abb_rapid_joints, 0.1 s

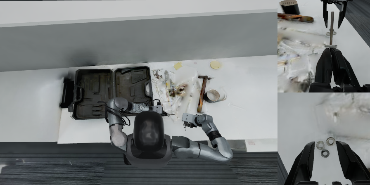R joints 24 -82 -10 -22 17 12 58, 144 -258 45, 5 33 -94, 97 -24 -3, 35. L joints -96 31 -127 -2 -76 -32 -8, 181 -119 81, -14 -93 -33, -99 14 1, 3. Camera -2 44 1022, 33 2 -94, 3 -100 -1
T_ROB_R: MoveAbsJ [23.9,-81.5,-10.2,-21.8,16.5,12.4,58.4], vmax, fine, tool0;
T_ROB_R: g_MoveTo 34.7;
T_ROB_L: MoveAbsJ [-95.6,30.5,-127.1,-2.1,-75.9,-32.0,-8.1], vmax, fine, tool0;
T_ROB_L: g_MoveTo 3.0;

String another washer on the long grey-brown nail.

T_ROB_R: MoveAbsJ [20.1,-83.6,-1.1,-19.1,6.9,11.6,55.2], vmax, fine, tool0;
T_ROB_R: g_MoveTo 35.3;
T_ROB_L: g_MoveTo 0.0;
